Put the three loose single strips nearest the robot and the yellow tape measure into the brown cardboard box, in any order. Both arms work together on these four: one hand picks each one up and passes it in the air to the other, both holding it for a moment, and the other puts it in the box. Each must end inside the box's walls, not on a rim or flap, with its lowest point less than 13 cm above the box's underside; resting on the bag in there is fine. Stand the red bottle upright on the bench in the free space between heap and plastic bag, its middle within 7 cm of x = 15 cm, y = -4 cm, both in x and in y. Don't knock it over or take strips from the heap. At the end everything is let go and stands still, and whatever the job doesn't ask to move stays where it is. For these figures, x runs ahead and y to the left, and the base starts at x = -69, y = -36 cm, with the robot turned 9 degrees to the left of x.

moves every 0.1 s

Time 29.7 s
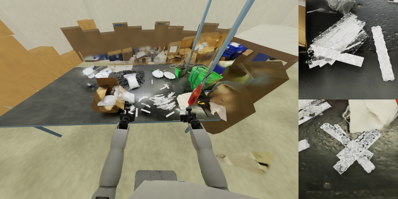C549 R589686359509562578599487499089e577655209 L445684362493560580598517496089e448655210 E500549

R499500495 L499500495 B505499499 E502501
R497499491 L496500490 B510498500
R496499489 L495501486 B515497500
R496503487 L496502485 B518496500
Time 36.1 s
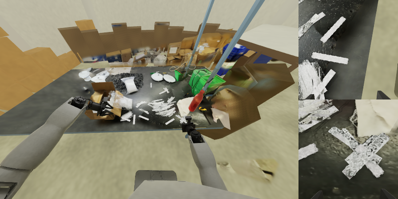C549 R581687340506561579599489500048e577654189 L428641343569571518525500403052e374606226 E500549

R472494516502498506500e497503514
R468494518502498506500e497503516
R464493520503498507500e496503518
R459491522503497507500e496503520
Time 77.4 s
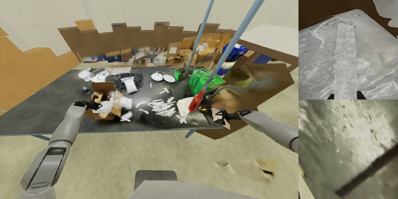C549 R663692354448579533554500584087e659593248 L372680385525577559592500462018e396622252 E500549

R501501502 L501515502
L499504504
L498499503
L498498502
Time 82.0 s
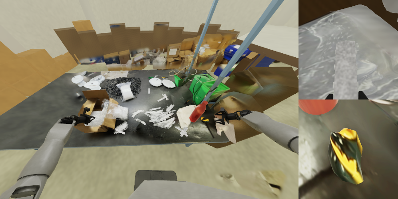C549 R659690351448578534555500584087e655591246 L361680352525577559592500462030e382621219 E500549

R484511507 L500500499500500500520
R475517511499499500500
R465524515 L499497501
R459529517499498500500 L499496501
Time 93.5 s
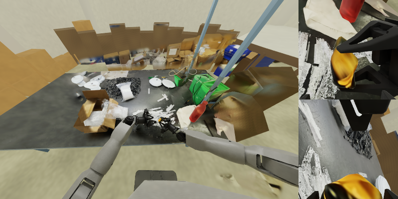C549 R521675342430515570524412542054e636615248 L509667337591534522533468411059e419645224 E500549

R502496505
R502496505
R502496505
R502496505
R501497503
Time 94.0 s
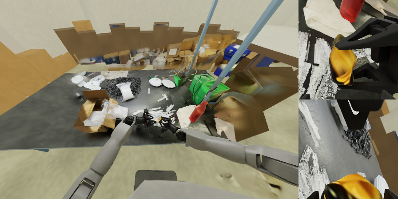C549 R521675343430514570523412541054e637615249 L509667337591534522534468411059e419645224 E500549

R501498502
hold
hold
L503502502
L506504504
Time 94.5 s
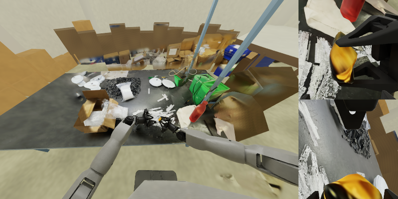C549 R521674343430514570523412541054e637615249 L508668338591535522534468412059e420645225 E500549

L517509511
L529512515
L535511514
L535507512
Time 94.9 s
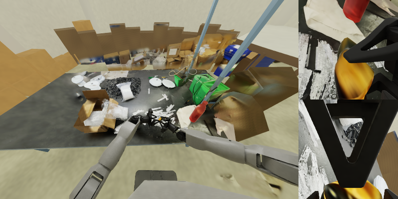C549 R521674343430514570523412541054e637615249 L519674342591535522534468412059e427647230 E500549

L524504508
L514502505
L506500502500500499460
L501500502500500499460
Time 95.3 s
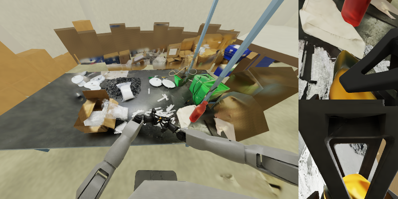C549 R521674343430515570523412541054e637615249 L524675343592534522533468411040e432648232 E500549

L501500501500500500460
L499500503500499500466
L499500503500499500466
L499500502500499500466
L499500502
L499501502
L499500502
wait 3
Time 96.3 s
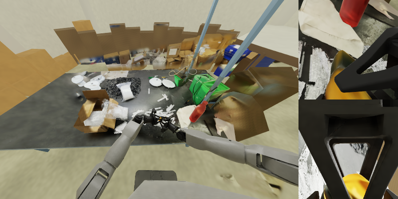C549 R521674343430515570523412541054e637615249 L525675343592533521532468411035e432648232 E500549

R500500499500500500531
R500500499500499500531
R500500499500499500527
R502505500499500499507 L504497495
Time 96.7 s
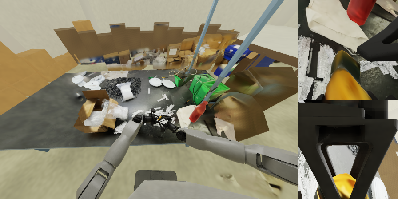C549 R520673343430513570524412540084e637615249 L523676345591535524535468412035e432648232 E500549

R505503497 L504497495
R507502494 L503498497
R519499484 L498498498
R529497474 L492499499500500501490
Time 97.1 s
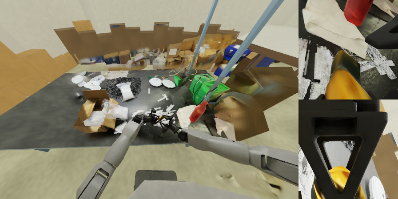C549 R524670341430512570524411539084e640612247 L523675344591534523534468412035e431647232 E500549

R547493474496504503500 L476497501499497503490
R537498483495504503500 L478498501499497503490
R543495486493506505500 L469498502500496503490
R527493492496504505500 L480501500499498502490
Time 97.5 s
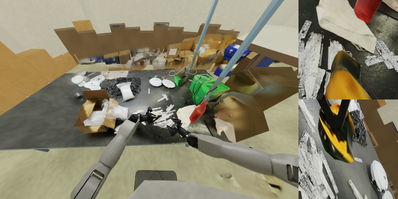C549 R539668333434512574532416543084e650604237 L514673346589538527539470413035e426646230 E500549

R540483498493508510500 L464497499498496504490
R560481505486514515500 L441494503498493506490
R571475505485516517500 L423491505499491508490
R575477506485517516500 L418495505498490510490
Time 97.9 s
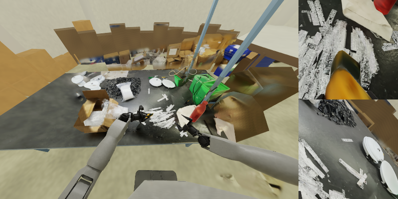C549 R562658336446512583559434548084e659593229 L491670349582546535550472418035e415643226 E500549

R570478505485516515500 L424494502498492509490
R565478503486514515500 L428492501498492508490
R562477504488514515500 L426492502498492508490
R562478505488514514500 L425492503498492508490
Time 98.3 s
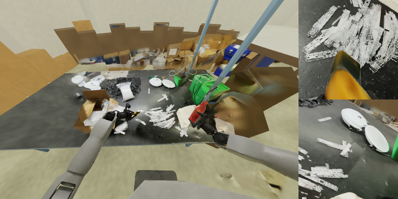C549 R588649338461518590581461543084e667578220 L461665352572555543562476425035e402636222 E500549

R558479503488513514500 L424493503498491508490
R558478504488513514500 L424493503498491508490
R556478505489513513500 L424495502497491509490
R555476507490513512500 L424494503497491509490
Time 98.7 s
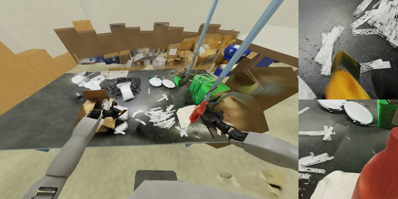C549 R610643338474528592594487531084e671564213 L432661355560563550573483434035e390628220 E500549

R546479506492510510500 L423494504498491509490
R539483505493508508500 L423495504498491508490
R525491502495505505500 L422498504497491508490
R515494501497503502500 L421500504497491509490
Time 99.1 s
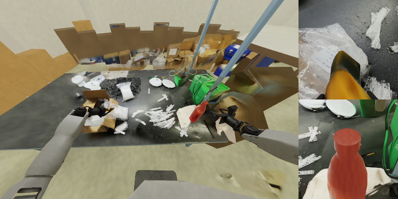C549 R624637339480534592598500521084e672556208 L402659358545570555583490444035e382621220 E500549

R505498501 L422500504498491509490
L423499505498491509490
L432507506499492508490
L439514507500493507490
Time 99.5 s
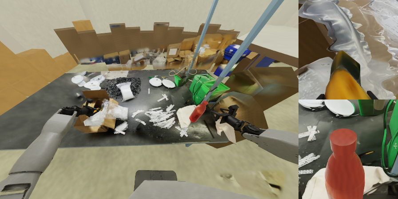C549 R624636340480534592598500521084e672555208 L373661360531576558589499455035e377615222 E500549

L464528504500496504490
L485540501
L499538499
L503530500
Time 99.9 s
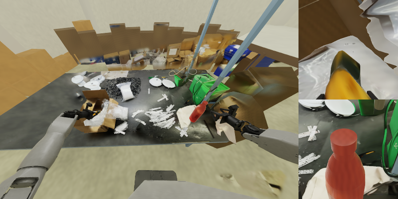C549 R624636340480534592598500521084e672555208 L367675360527577557590500457035e379617225 E500549

L500516501
L497507503
L498504501
L498502500
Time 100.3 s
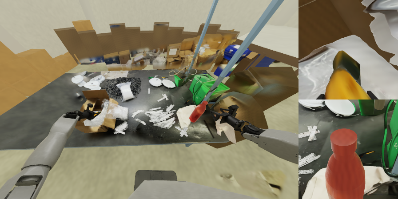C549 R624636340480534592598500521084e672555208 L366677361527577558590501457035e380618226 E500549

hold
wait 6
R499501504 L500500500500499500528
R497503508 L500500500500499500528
R491507522 L501500499500500500524
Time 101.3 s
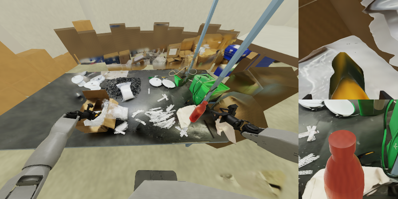C549 R624637342481535592598500521084e672558210 L366678361527576559590501457058e380618226 E500549

R485511534501501500500 L500500499500500500505
R482513542501501501496 L499496499
R480515544 L499493499
R485514538501499501492 L499481499
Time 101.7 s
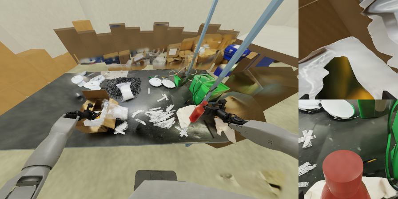C549 R619642358482534592598501519079e669570220 L367677361527577558590501457061e380617225 E500549

R489511532501500500495 L499469500
R492508520 L495452495
R495504513 L492443490
R498502506500500500460 L487449475
